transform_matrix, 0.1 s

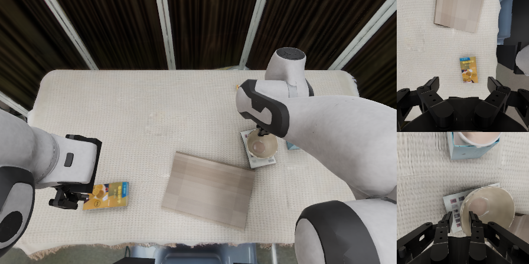R 574 -230 72, -23 -1 -97, -97 -4 23, 30. L 338 241 326, 3 1 -100, -100 1 -3, 85. Camera 260 -22 842, 35 2 -94, 5 -100 -1
right matrix: 0.043 -0.973 -0.226 0.574 -0.999 -0.043 -0.008 -0.230 -0.002 0.226 -0.974 0.072; gripper: 0.030
left matrix: -0.005 -1.000 0.031 0.338 -1.000 0.006 0.011 0.241 -0.011 -0.031 -0.999 0.326; gripper: 0.085

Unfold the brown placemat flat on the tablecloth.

right matrix: 0.040 -0.973 -0.226 0.578 -0.999 -0.039 -0.006 -0.233 -0.003 0.226 -0.974 0.105; gripper: 0.041
left matrix: -0.024 -0.999 0.029 0.349 -1.000 0.025 0.010 0.204 -0.011 -0.029 -1.000 0.307
